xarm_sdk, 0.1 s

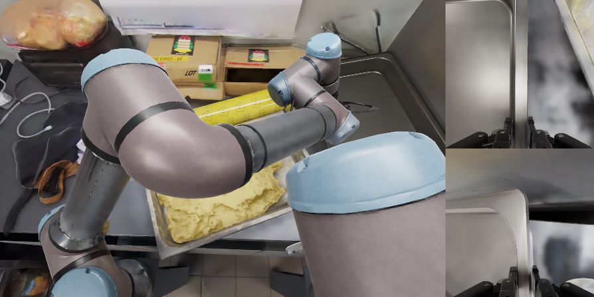R 309 -529 143, 48 3 -88, -87 -10 -48, 20. L 510 -304 81, -13 -32 -94, -8 95 -31, 20. Camera 81 2 769, 43 4 -90, 4 -100 -3
right.set_servo_cartesian([309.4, -528.7, 143.2, -151.5, -1.2, -84.4])
right.set_gripper_position(193)
left.set_servo_cartesian([509.8, -303.7, 81.1, -161.8, -8.4, -178.0])
left.set_gripper_position(195)

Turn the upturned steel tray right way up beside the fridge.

right.set_servo_cartesian([307.6, -531.4, 128.0, -154.9, -1.5, -85.7])
right.set_gripper_position(0)
left.set_servo_cartesian([505.7, -304.4, 78.0, -163.7, -7.5, -177.7])
left.set_gripper_position(0)
